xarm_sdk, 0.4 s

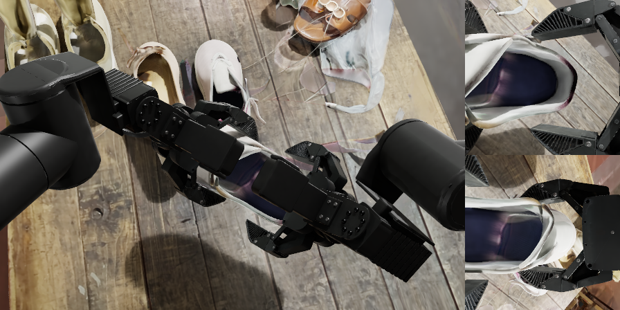R 412 -19 227, 59 32 -74, 69 -67 27, 108. L 449 14 209, -14 -53 -84, -69 66 -30, 96. Camera 154 94 964, 39 -9 -92, -23 -97 0
right.set_servo_cartesian([412.2, -18.9, 226.6, 160.2, -38.1, 58.6])
right.set_gripper_position(850)
left.set_servo_cartesian([449.1, 14.2, 208.7, -160.0, -27.2, -143.3])
left.set_gripper_position(754)

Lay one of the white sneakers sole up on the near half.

right.set_servo_cartesian([387.5, -44.3, 265.1, 173.3, -41.8, 53.3])
left.set_servo_cartesian([449.2, 12.7, 211.3, -149.9, -23.8, -152.1])
left.set_gripper_position(427)
